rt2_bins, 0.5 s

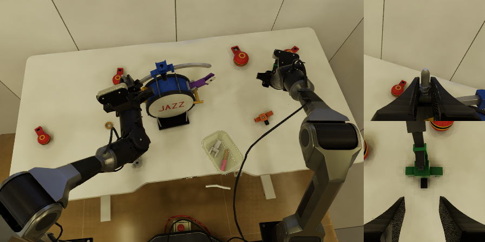R 501 -379 66, 46 -18 -87, -34 -94 1, 46. L 436 115 227, 98 12 -16, 16 -95 28, 14. Camera -7 -15 868, 43 -3 -90, -7 -100 -1

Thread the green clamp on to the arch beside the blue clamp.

0 128 128 128 128 128 128 136 128 128 128 128 128 128 255
